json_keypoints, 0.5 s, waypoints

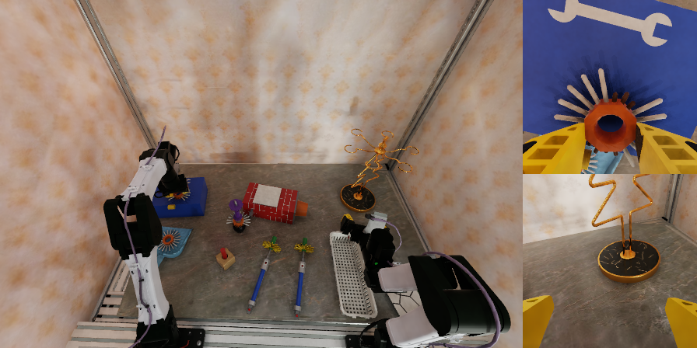R 368 -317 109, 96 -12 -25, -16 -98 -13, 93. L 470 388 122, 22 9 -97, 33 -94 -1, 39. Camera -86 24 823, 69 3 -72, 4 -100 -1
{"right": {"points": [252.7, -301.8, 138.3, 377.1, -261.3, 116.3, 359.1, -371.8, 101.4]}, "left": {"points": [442.7, 377.6, 238.8, 479.2, 360.3, 121.9, 459.8, 416.3, 122.6]}}

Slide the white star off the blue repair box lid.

{"right": {"points": [252.7, -301.8, 138.4, 377.1, -261.3, 116.4, 359.2, -371.8, 101.5]}, "left": {"points": [370.9, 326.7, 249.7, 403.9, 305.8, 133.7, 400.1, 354.3, 134.1]}}
